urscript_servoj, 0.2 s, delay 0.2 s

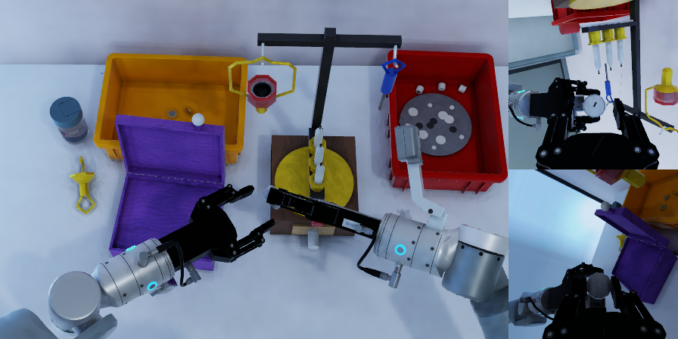R joints 24 19 -26 -100 98 46 -12, 475 68 209, 38 91 -17, 38 -32 -87, 30. L joints -86 70 114 -109 116 18 10, 461 103 197, 56 -81 -17, 83 54 16, 48. Camera 97 94 1056, 44 1 -90, 3 -100 0
servoj([0.4112, 0.3380, -0.4543, -1.7524, 1.7018, 0.7956, -0.2101]) # right
rq_move(150) # right
servoj([-1.4959, 1.2282, 1.9907, -1.9086, 2.0212, 0.3065, 0.1753]) # left
rq_move(87) # left

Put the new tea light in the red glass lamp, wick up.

rq_move(174) # right
servoj([-1.4969, 1.1912, 1.9810, -1.8979, 2.0080, 0.2937, 0.1559]) # left
